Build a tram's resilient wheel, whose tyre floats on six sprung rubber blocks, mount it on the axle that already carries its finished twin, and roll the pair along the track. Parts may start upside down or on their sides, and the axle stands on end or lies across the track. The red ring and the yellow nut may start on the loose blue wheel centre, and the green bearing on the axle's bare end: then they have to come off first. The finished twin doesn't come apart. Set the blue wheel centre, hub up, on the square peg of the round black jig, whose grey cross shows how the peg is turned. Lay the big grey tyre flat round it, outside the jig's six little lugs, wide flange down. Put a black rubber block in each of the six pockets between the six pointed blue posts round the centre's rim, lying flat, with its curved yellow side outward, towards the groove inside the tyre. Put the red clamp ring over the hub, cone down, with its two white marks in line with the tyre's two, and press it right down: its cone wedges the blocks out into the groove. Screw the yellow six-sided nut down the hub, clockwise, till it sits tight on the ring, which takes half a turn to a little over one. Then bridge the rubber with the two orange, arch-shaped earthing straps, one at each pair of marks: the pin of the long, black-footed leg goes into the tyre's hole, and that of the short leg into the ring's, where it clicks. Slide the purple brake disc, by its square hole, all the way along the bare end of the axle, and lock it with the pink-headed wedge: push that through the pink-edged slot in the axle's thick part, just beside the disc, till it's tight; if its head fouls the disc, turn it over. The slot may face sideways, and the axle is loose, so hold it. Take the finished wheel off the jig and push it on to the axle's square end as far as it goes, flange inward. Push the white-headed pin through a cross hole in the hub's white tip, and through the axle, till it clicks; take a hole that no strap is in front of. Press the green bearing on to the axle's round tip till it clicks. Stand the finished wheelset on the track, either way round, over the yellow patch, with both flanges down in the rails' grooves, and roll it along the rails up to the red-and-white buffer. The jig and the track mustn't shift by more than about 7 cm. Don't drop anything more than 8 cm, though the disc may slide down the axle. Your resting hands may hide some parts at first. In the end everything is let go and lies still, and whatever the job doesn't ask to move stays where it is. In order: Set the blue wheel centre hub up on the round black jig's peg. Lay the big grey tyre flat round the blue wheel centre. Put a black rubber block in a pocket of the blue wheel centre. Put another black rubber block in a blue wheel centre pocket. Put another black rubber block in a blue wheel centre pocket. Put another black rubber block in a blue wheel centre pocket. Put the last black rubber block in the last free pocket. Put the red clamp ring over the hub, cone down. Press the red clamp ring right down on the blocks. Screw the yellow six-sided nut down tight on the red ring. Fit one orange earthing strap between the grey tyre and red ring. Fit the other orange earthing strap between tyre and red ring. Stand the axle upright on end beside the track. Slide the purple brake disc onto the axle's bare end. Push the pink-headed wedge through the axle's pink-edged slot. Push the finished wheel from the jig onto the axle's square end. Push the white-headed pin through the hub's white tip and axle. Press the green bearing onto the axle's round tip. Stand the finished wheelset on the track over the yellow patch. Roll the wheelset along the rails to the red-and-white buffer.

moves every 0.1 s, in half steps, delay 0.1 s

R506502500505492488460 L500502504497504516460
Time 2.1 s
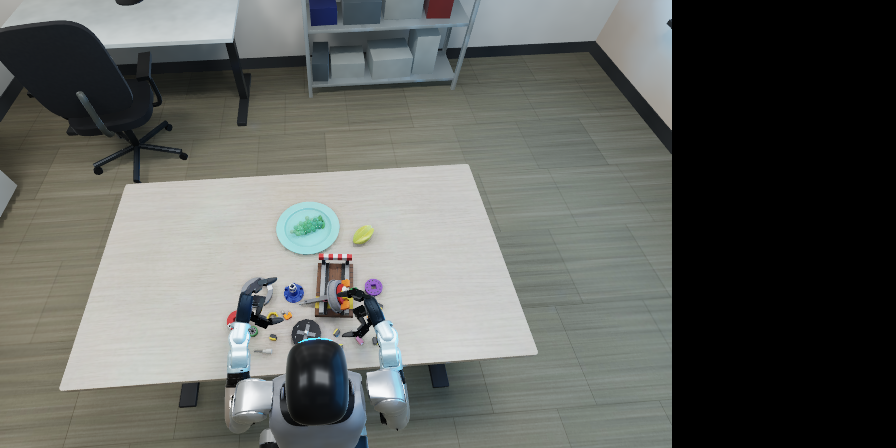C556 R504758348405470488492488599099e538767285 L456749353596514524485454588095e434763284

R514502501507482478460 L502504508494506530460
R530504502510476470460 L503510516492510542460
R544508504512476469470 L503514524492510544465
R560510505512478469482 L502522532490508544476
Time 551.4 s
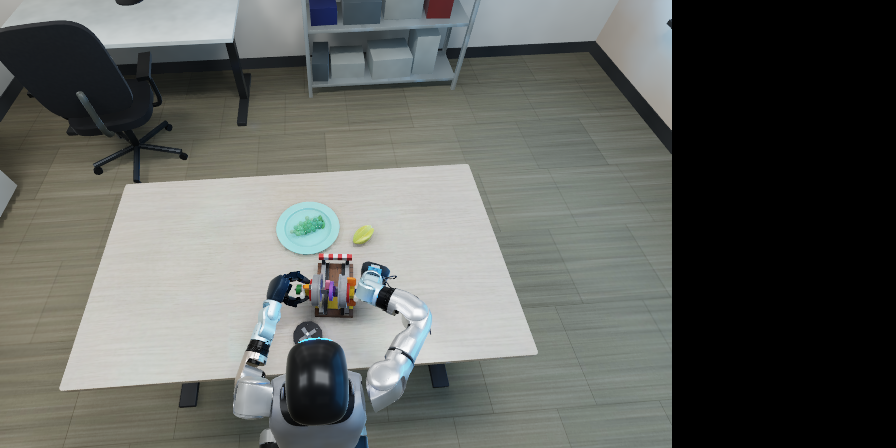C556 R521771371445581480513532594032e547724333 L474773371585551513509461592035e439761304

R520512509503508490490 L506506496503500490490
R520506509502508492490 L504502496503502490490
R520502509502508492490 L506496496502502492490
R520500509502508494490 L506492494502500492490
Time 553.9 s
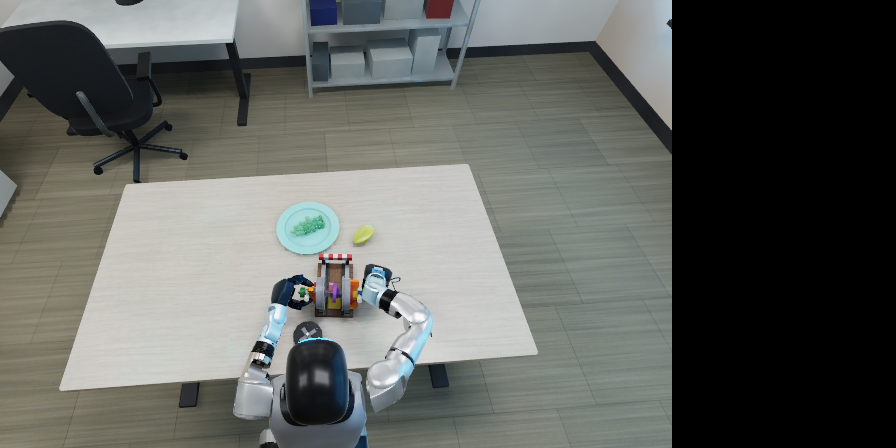C556 R523778373443579478508532594032e549727332 L477778371583554517506462592035e442761303

R522502505502506496490 L510494493
R522502505502506494490 L510494493
R520500505502506494490 L510494493
R520500505502506494490 L510494493
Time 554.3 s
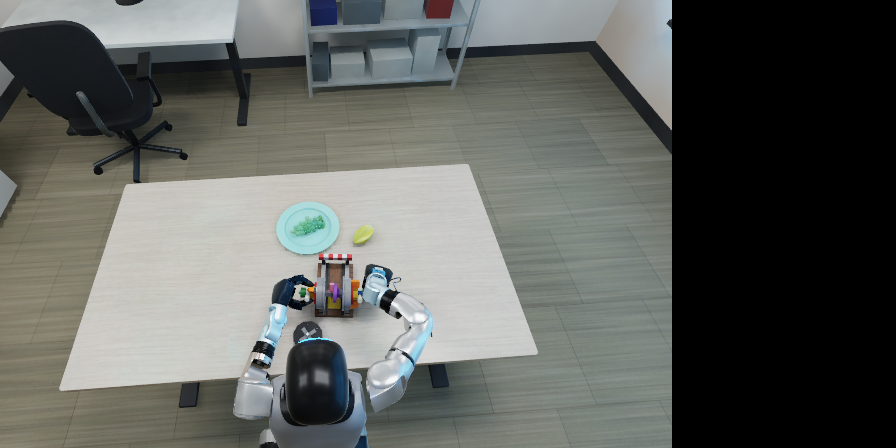C556 R524779373442579478508532594032e549727332 L477778371583554517506462592035e442761303

R520500505502506494490 L508494492
R520500505502506494490 L508494492
R520500505502506494490 L508494492
R520500505502506494490 L508494492
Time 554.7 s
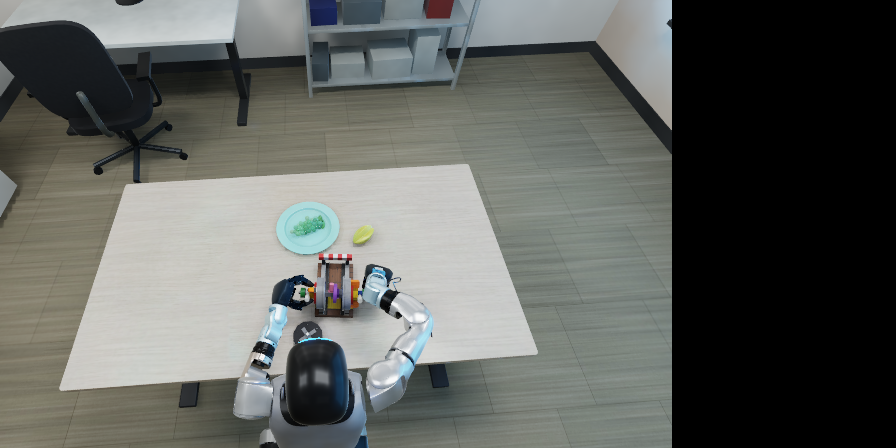C556 R524779373443579478508532594032e549727332 L477778370583554517506461592035e442762303

R518500505500506494490 L508494494
R516502505500506496490 L506496494
R514502503500506496490 L506496494
R512500505 L504496496
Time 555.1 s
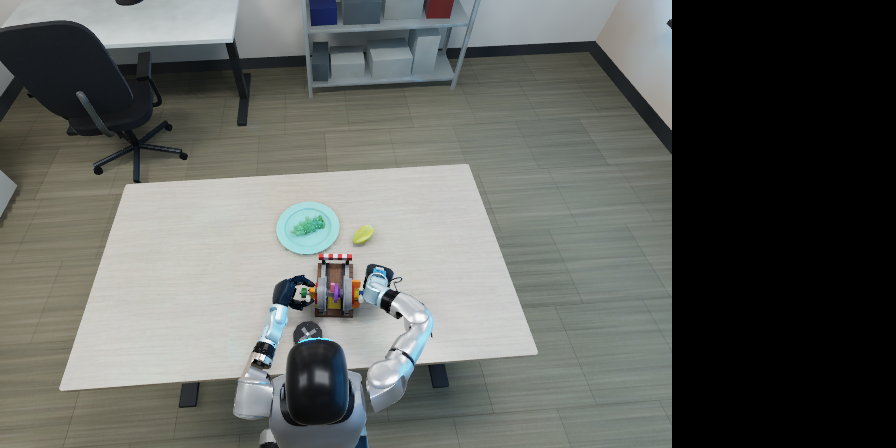C556 R525779374443579478509532594032e549727332 L478778370583553517506461592035e442762303

R510500503 L504496496
R510500503 L502496496
R510500503 L502498496
R510500503 L502496496
R510500503 L502498496
R510500503 L502498496
R508500502 L502498496
R508500502 L502496496
R508500502 L502498496
R508500502 L502498496
R506502502 L500502496
R504504500502504496490 L498506496500502496490
R502506498502506494490 L494508496
R500506498500506496490 L494508496502504494490
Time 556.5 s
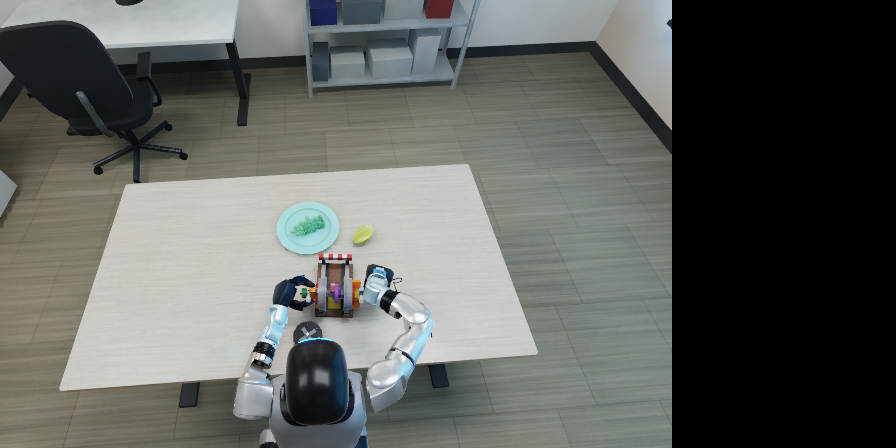C556 R525779373444580479510532594032e549728332 L478778370583553516507461592035e442762303

L494504498
L496500498
L496498498
L496496498
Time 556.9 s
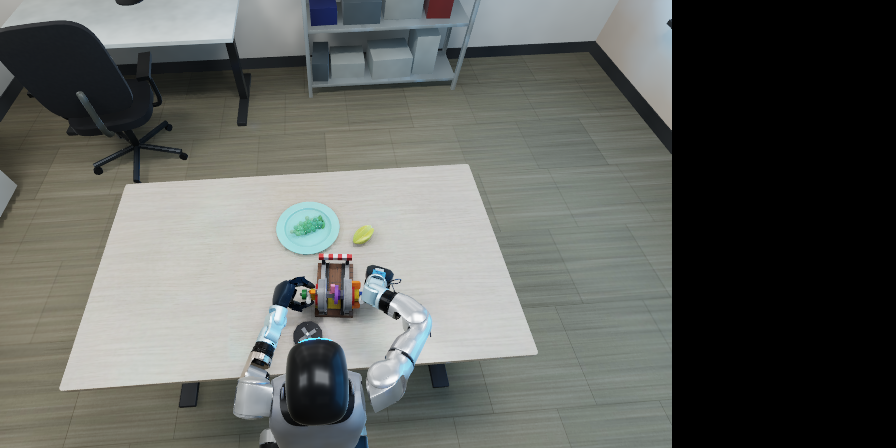C556 R526780373446582481513531594032e548728332 L477779370584552516508460591033e442761304

R492500500 L502498496498500496492
R482500497500496504490 L514500491496504496500
R484500497500496504490 L515500489498504496500
R484500497500494504490 L515500489498506496500
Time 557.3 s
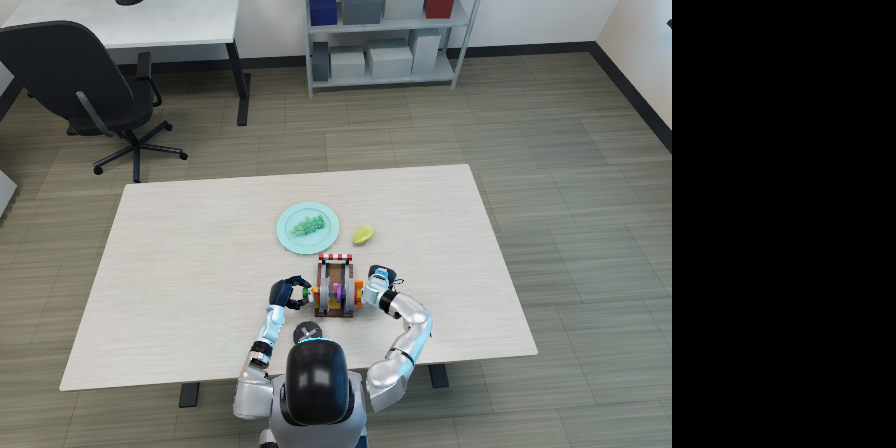C556 R527780373446582482517531594031e549728332 L475779371583552519505460591028e441761304

R486500499500494504490 L517498489498506496507
R486500499500496504490 L517498489498506496500
R486500499500496504490 L517498489498506496500
R484500499500494504490 L517500489500506494500
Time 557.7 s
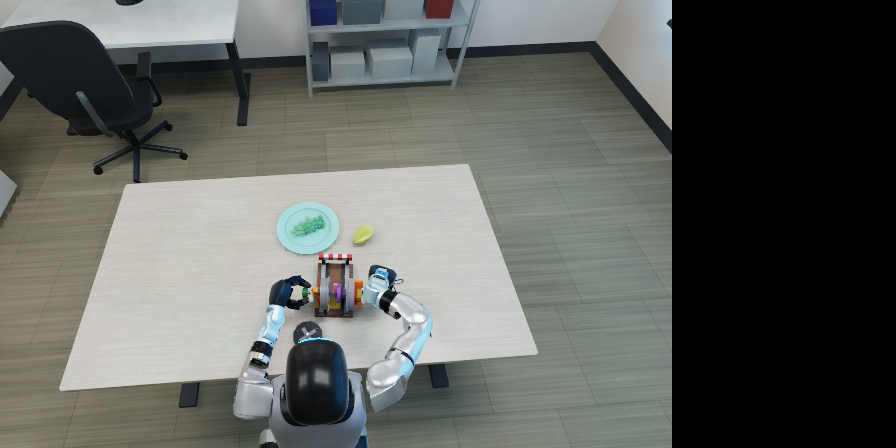C556 R527780373446583483517531594031e549728332 L475779371583553519505460592028e441761304

R484500497500494504490 L517500489500506494500
R484500497500494504490 L516498491500506496500
R484500497500494504490 L514500491498506496500
R486500499500496504490 L514500491498506496500
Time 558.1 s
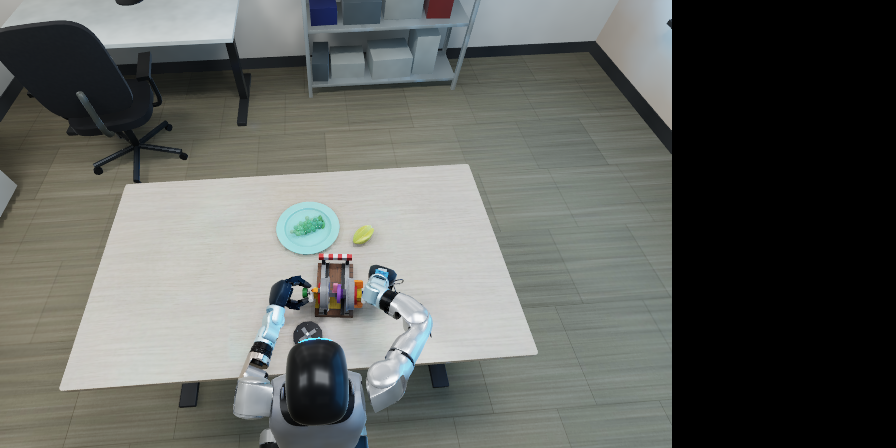C556 R527780373446583483517531594031e549728332 L475779371583552519505460591028e441761304

R486500499500496504490 L514500491498506496500
R486500499500496504490 L514498491498506496500
R484500497500494504490 L514500491498506496500
R484500497498494504490 L512500491500506496500
R486500499498496504490 L512500493
R486500497498496504490 L512500493
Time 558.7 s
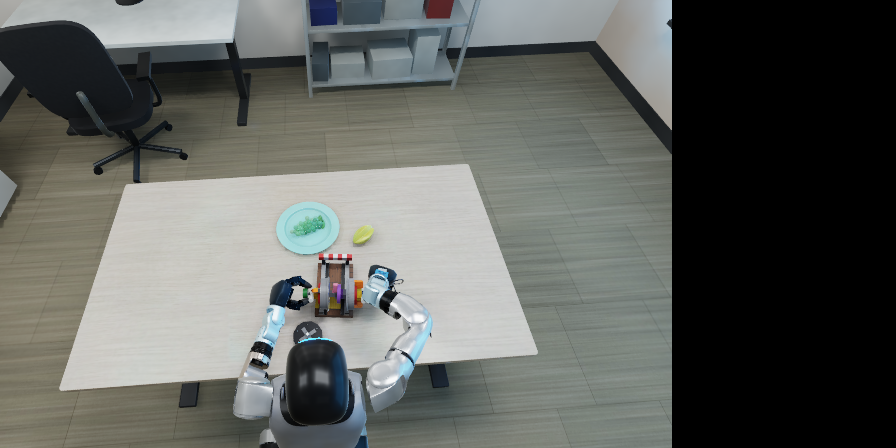C556 R527780374446583483517530594031e549728332 L475779371584552518505460592028e441761303

R486500497498494504490 L510500493
R484500497500494504490 L510500493
R486500497500494504490 L512500495
R486500497498496504490 L510500495
R486500497498496504490 L510500493
R486500497498496504490 L510500495
R486500497500494504490 L510500495
R486500497500494504490 L510500495
R486498499498496504490 L510496495
R486494497498496504490 L510492495
R484492499498496504490 L510486495
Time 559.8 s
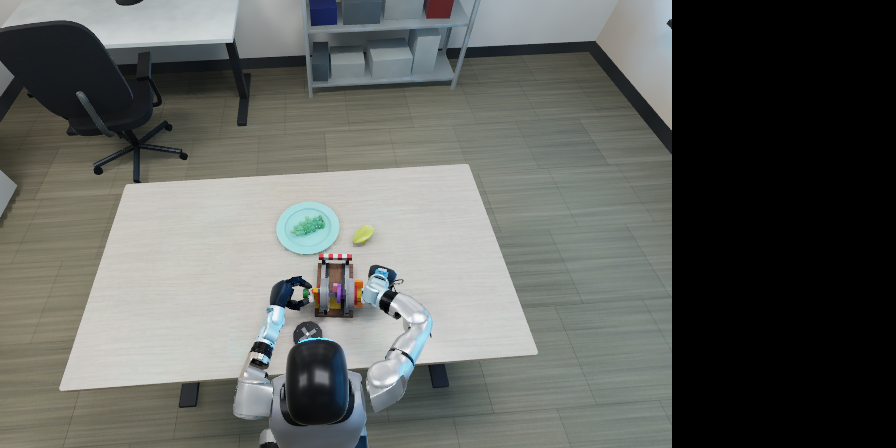C556 R527780373447583483517530594031e549728332 L475779370584551517505460592028e441761303

R480488499500494504490 L508484494
R478488501502494504490 L502486496
R472492503502494504490 L498490498
R468494504502494506490 L496490500
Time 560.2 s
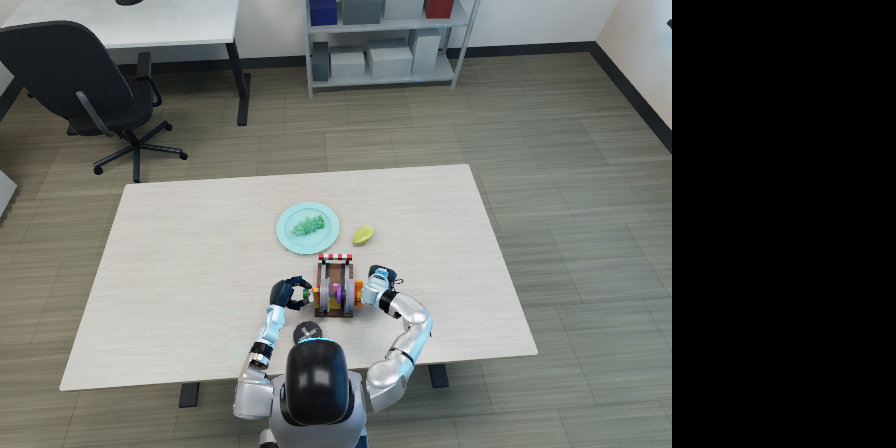C556 R527779373447583482518531593031e548728332 L475778370584552516506461592027e440761303

R466492504502494506490 L494490500
R470492504502494506490 L498492500
R476492505502494506490 L502492498
R478492505502494506490 L506492498
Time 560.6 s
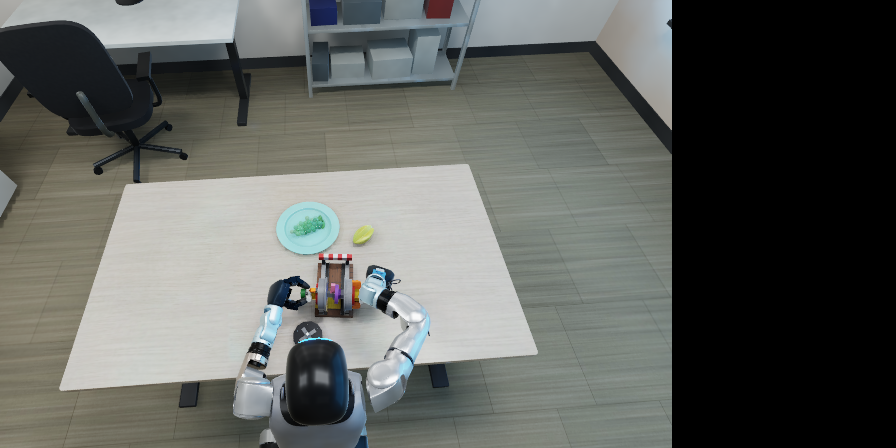C556 R526779373447583482518532593031e547728333 L474778370584552516506461592027e440761303

R478492503502494506490 L506492498
R478492503502494506490 L506492498
R478492505502494506490 L506492498
R478492505502494506490 L506492498
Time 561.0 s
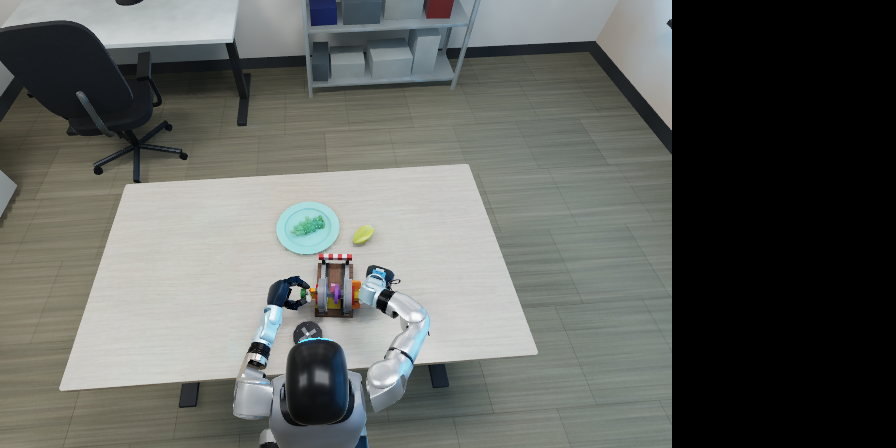C556 R526779373447583482519532593031e547728333 L474778370584552516506461592026e440761303

R478492505502492506490 L506492498
R478492503502492506490 L506492498
R478492503502492506490 L506492498
R478494503502492506490 L506492498
R480494503502492506490 L506492500
R480494503502492506490 L506492500
R478494503502492506490 L506494500
R478494503502492506490 L506494500
R480494503502492506490 L506494500
R480494503502492506490 L506494500
R478494503502492506490 L506494500
R478494503502492506490 L506494500
R478494503502494506490 L504494500
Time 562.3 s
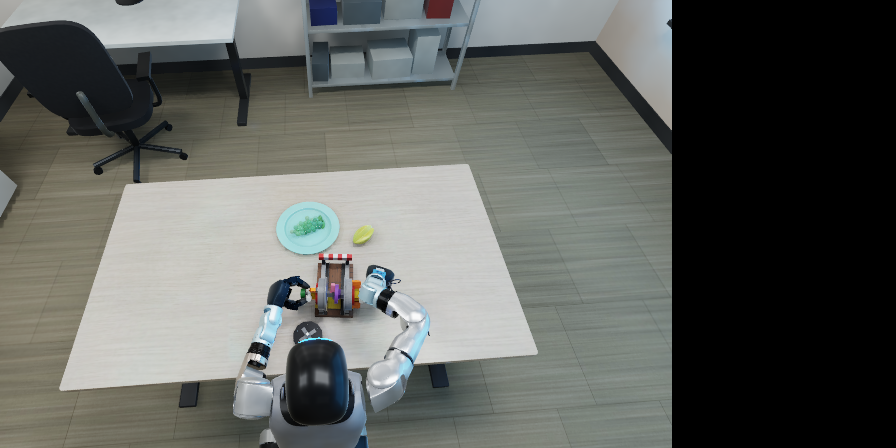C556 R526779373447583482519532593031e547728333 L474778370584551516506461592026e440761303

R478494503502492506490 L504496500
R478494503502492506490 L504496500
R478494503502492506490 L502496500
R478494503502492506490
R478494503502492506490 L502496500
R478494503502492506490 L504498500
R478494503502492506490
R478494503502492506490
R482496501502494504490
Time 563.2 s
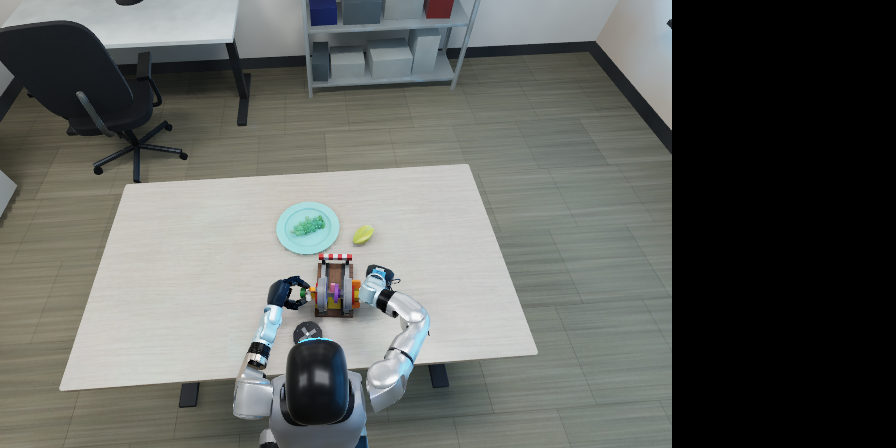C556 R525779373446583482518531593031e547728333 L474777370585551516506460592026e440761303

R488498499
R488498499
R488498499
R490504497 L502504498
R490508497 L502510498
R490512497 L500512498
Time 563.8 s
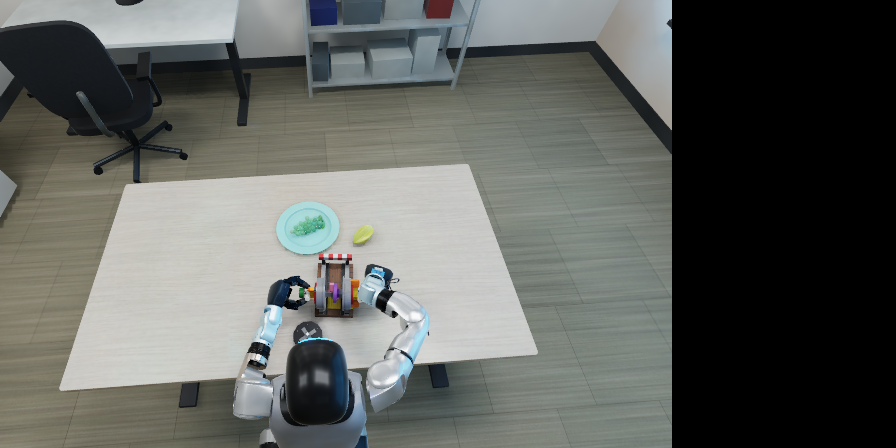C556 R524779373447583483517531594030e547728333 L474778370585551517506460592026e440761303

R490514497 L500514496
R490512497 L500512498
R492510500 L502512498
R492510500 L502512498
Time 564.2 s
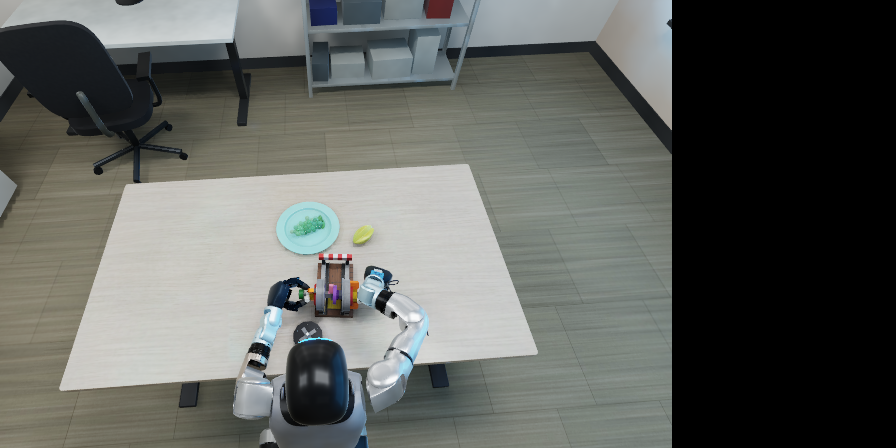C556 R524781373446583482517531594030e546729333 L474780370585550517506460592026e440761303

R492510502 L502512498
R492508500 L502510498
R492506500 L500510496
R492506498 L500510494
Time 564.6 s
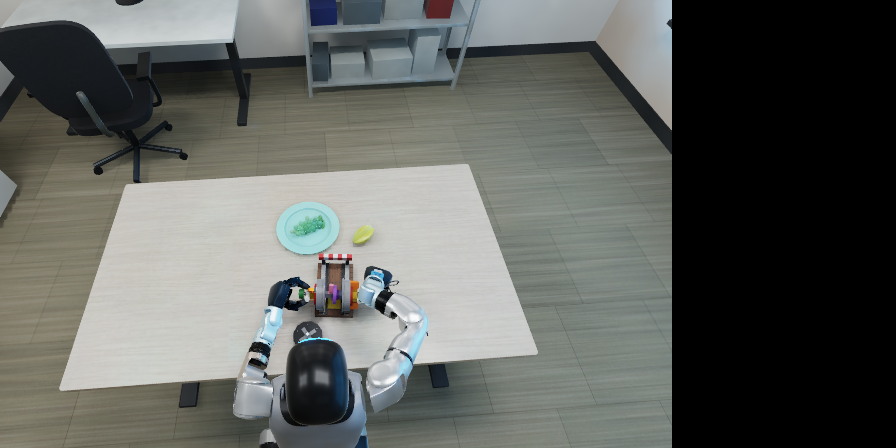C556 R524782373446582483517531594030e546730333 L474780370585549518505459591026e440761304

R492506498 L500510494
R492506498 L500510494
R492506498 L498510496
R492506498 L500510494
R492506498 L500510494
R492504498 L498510496
R492504498 L498510494
R492504498 L500510494
R492504498 L498510494
R492504498 L498510494
R496502498 L498508498496500504516
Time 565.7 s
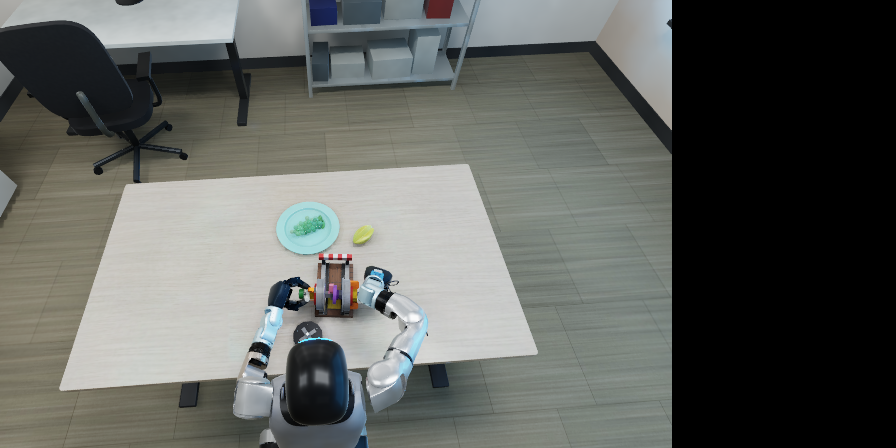C556 R524782373446583483517530594030e546730333 L474780370585549518505458591026e440761304

R498500500 L496506500496500504516
L496506498496500504529
L496508498496500502526
L490512497496498504520
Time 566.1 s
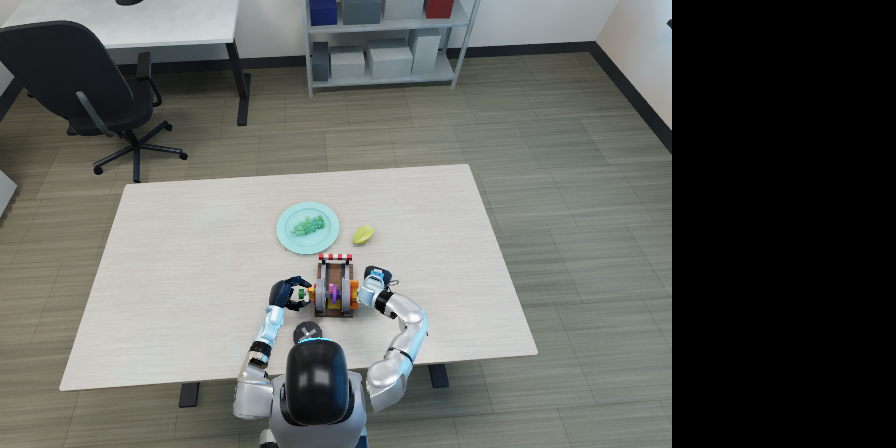C556 R524782374446582483516530594030e546730333 L475779370586549517506458591038e440761304

L488516497494498504514
L488516497494498504510
L488516497494496504508
L486516497494496504506
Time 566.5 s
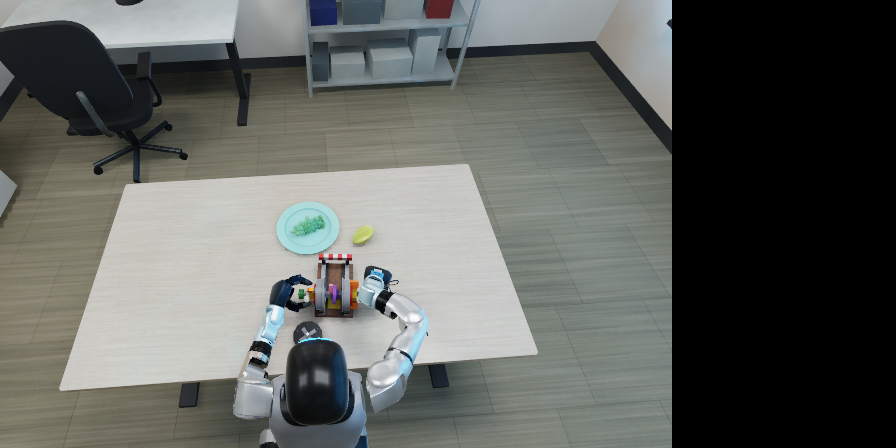C556 R524782374446582482516531594030e546730333 L475778370586549516507458590049e441761304

L486516497494496504506
L486516497494496504505
L486516497494496504505
L486516497494496504505
L482514497494496504505
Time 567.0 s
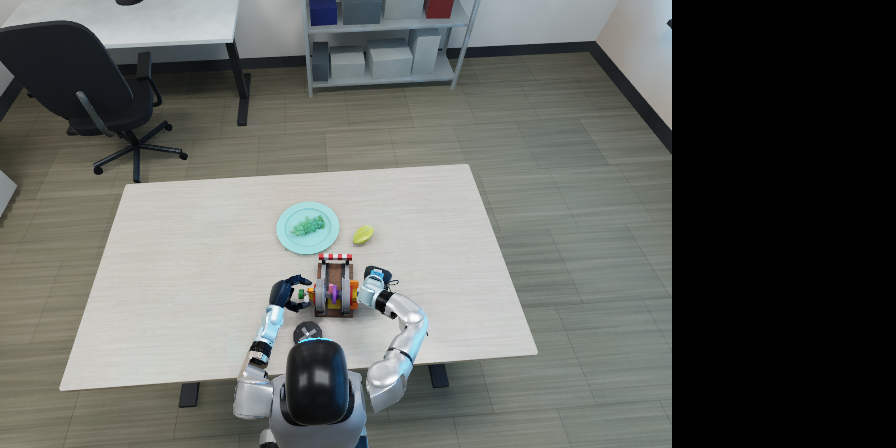C556 R524782374446582482516531594030e546730333 L475779370586549516507458591050e440761304

L478510499496498504505
L476508503498498502505
L478508505500498500505
L482508505500500500505
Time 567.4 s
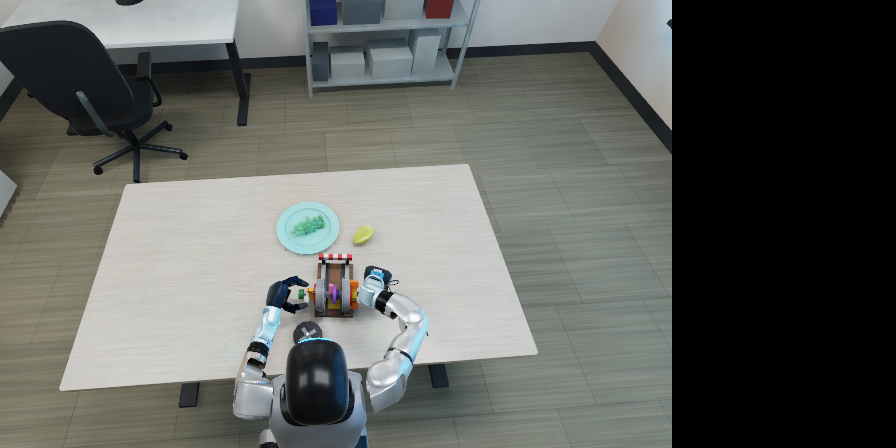C556 R524782374446582482516531594030e546730333 L472781370585551516507460591051e439761304

L484508505500500500505
L484510507500498500505
L484512507500498500505
L488508505500498500505
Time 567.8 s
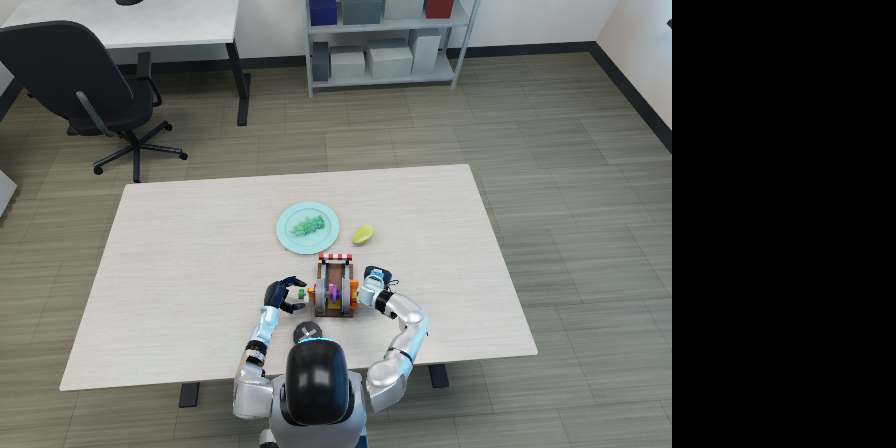C556 R524782374446582482516531594030e546730333 L470782371585551515507460591051e439760305

L490504503500498500505
L494500504500498500505
L494500504500498500505
L494498504500498500505
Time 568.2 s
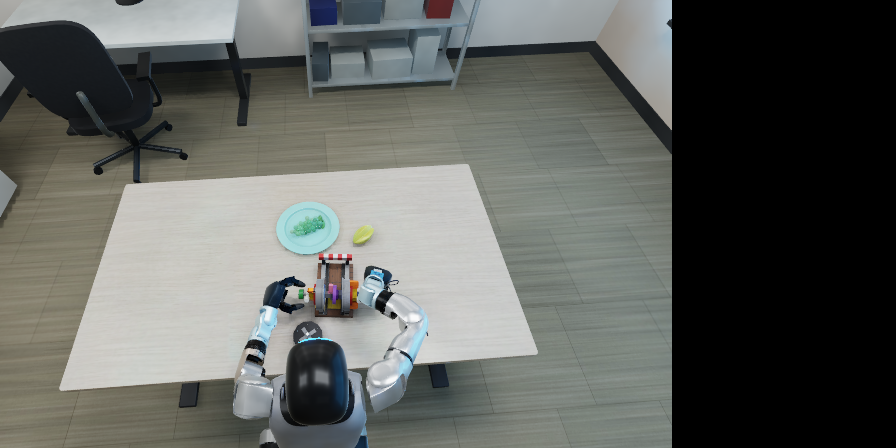C556 R524782374446582482516531594030e546730333 L470783371585551515507461592051e439759306

L494500502500498500505
L494498502502498500505
L494498504502498500505
L494498504500498500505
L494500502500498500505
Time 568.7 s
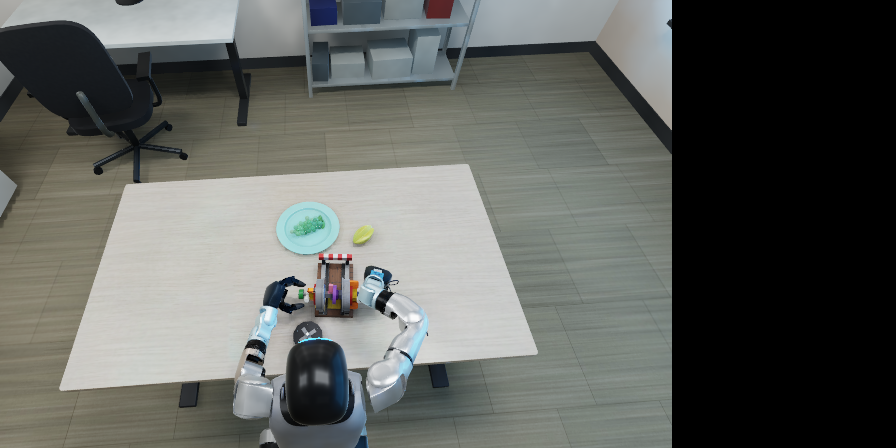C556 R524782374446582482516531594030e546730333 L470783371585551515507460591051e439759306

L494500502500498500505
L494500502500498500505
L494500502500498500505
L494500502500498500505
L494494504500498500496
L494490506
L496490504500500500495
L496492502
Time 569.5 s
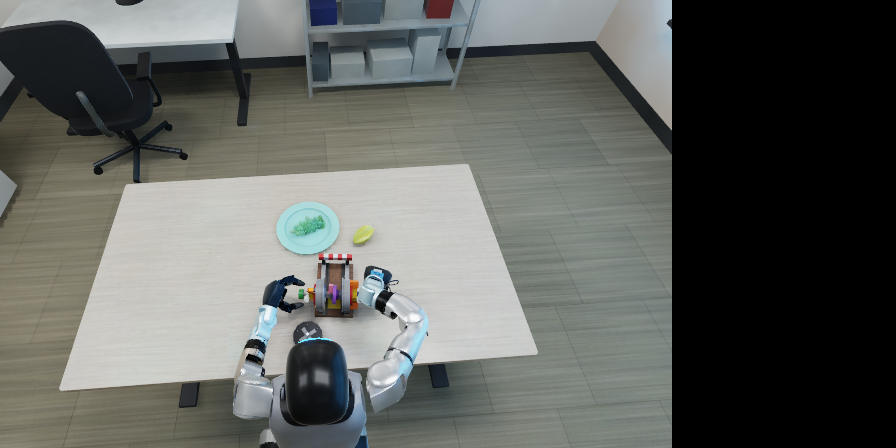C556 R524782374446582482516531594030e546730333 L469782372585551516507460591051e439759306

L496494502
L498498502
L496500502500498500471
L496500502500498500471
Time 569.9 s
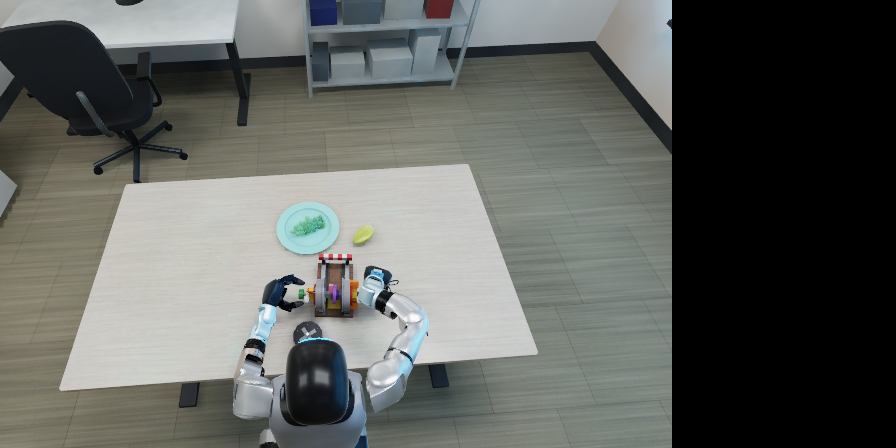C556 R524782374446582482516531594030e546730333 L469781372585551515507460591045e438759306

L496500500500498500479
L498498502500498500491
L498498502500498500491
L498498502502498500491
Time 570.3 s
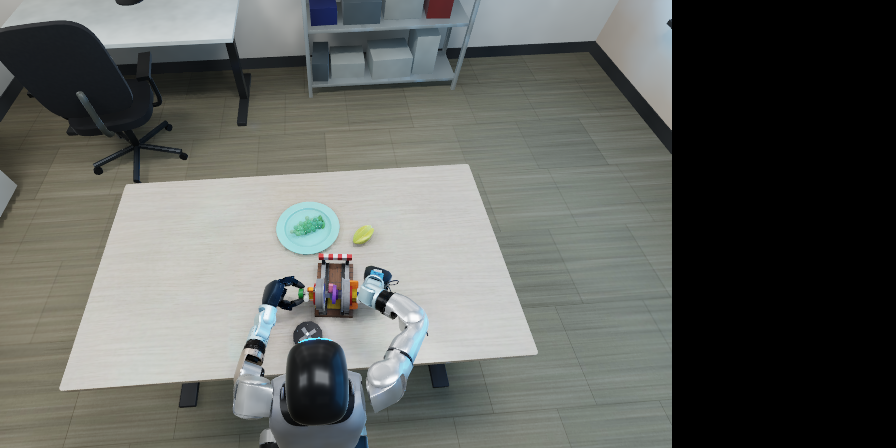C556 R524782373446582482516531594030e546730333 L469782371585551515507461592031e438759306

hold
L498498502
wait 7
R498500500 L504498500500500498490
R496498500 L510498501500502498490
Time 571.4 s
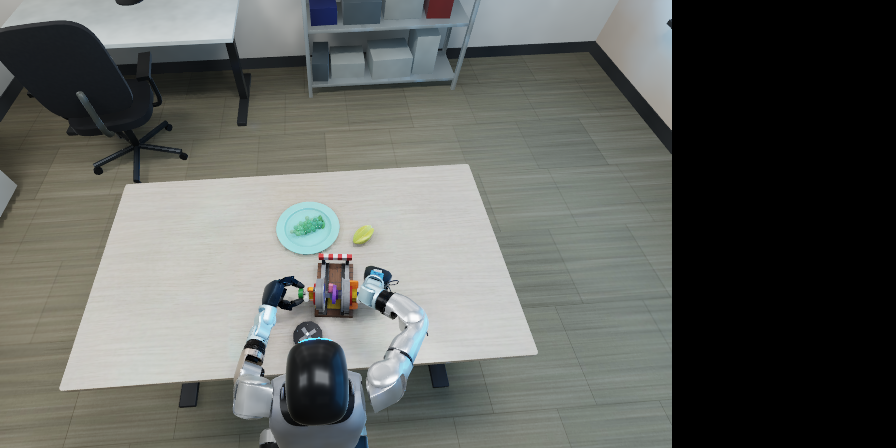C556 R524782373446582482516531594030e546730333 L469782372585551516507460592031e438759306

R492498500 L516496499
R488498499500498502490 L520496497500506498490
R490498501 L518496497
R488496501502496504490 L520496497502506498490
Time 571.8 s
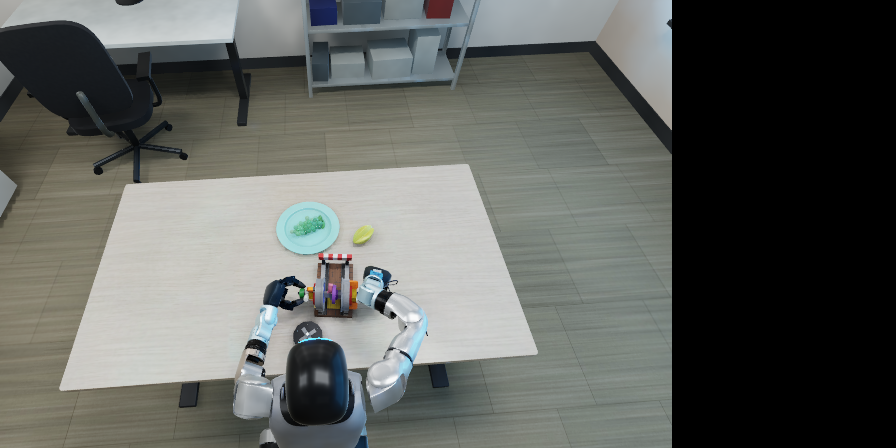C556 R524782373446582482516531594030e546730333 L470782372585550516506460592031e439760306

R484496501502496504490 L526496495502508498490
R484496501502496504490 L524496495502508498490
R484496501500496504490 L522494495502508498490
R484496501500496506490 L522494495500508498490
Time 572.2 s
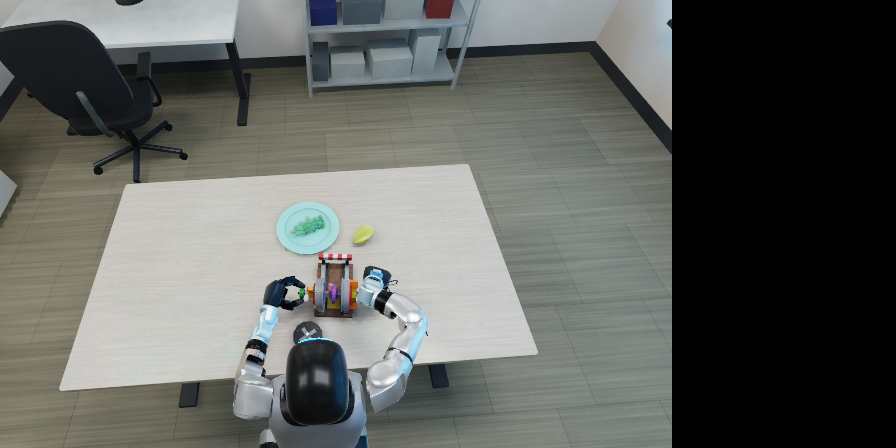C556 R524782373447583482516530594030e546730333 L470782372585550517505460591031e439760306

R484498499500496506490 L522494495500508498490
R484496501502496504490 L522494495500508498490
R484496501502496504490 L522494495502508498490
R484498499500496506490 L522494495502508498490
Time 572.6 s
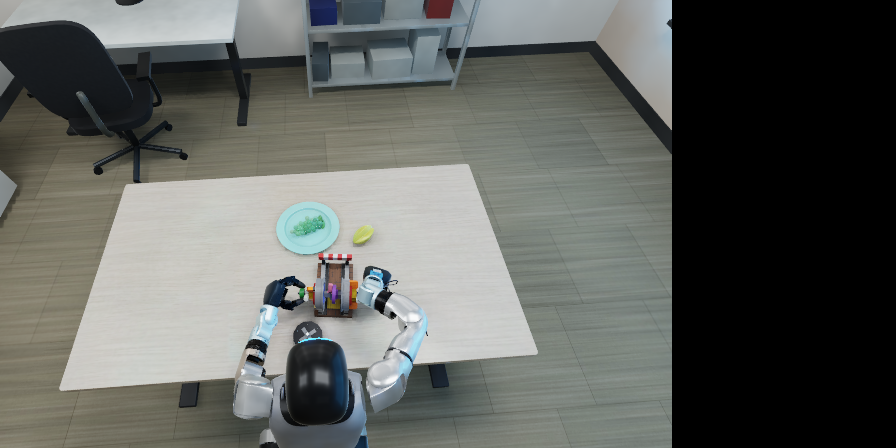C556 R524781373447583482516530594030e546730333 L470782372585550517505460592031e439760306

R484498501500496506490 L522494495502508498490
R484498501500496506490 L522494495500508498490
R484498501500496506490 L522494495500508498490
R484496501502496504490 L520494495500508498490
R484496501502496504490 L520494495502508498490
R484498499500496506490 L520494495502508498490
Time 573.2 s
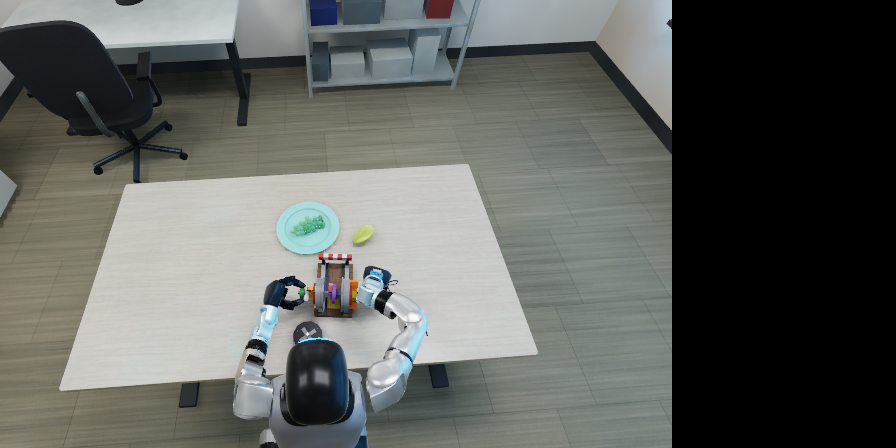C556 R524781373447583482516530594030e546730333 L470782372585550517505460592031e439760306

R484498499500496506490 L520494495500508498490
R488498499500496504490 L512496497500506498490
R494498502500498502490 L506498498500504500490
R498498502500500502490 L500500500
R502498502500502500490 L496502500500502502490
L498502498498502502531
L498500500498502502531
L498502500498500500523
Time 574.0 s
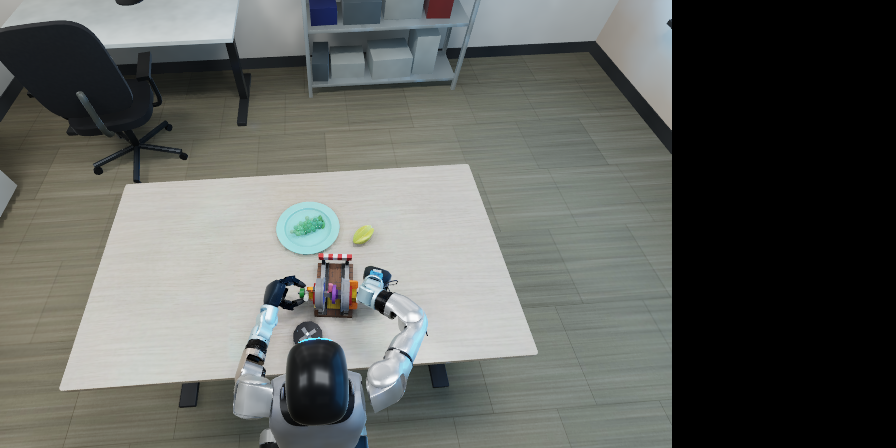C556 R524782373446583482516531594030e546730333 L470781372585550517506459591037e439759306

L496506498496500502515
L496506498496500502511
L496506498498500502508
L494506498498498502507
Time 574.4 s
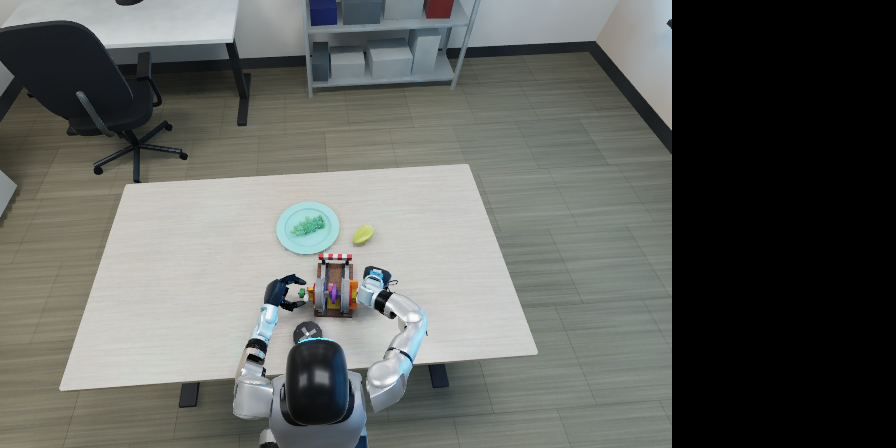C556 R524782373446582482516531594030e546730333 L470781372585550516507459591050e439759306

L494506498496498502506
L494508498496498502506
L494508498496500502505
L494508498496500502505
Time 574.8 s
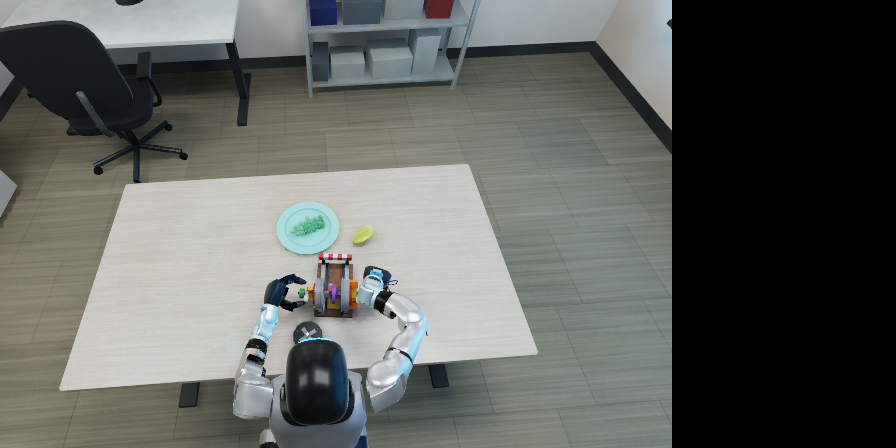C556 R523781373446582482516531594030e546730333 L470781372585550517506459591052e439759306

L494510498496500502505
R500500500502500500519 L478502499496500502505
R500500500502500500519 L460494500496500502505
R498500500500498500512 L448488501498498500505
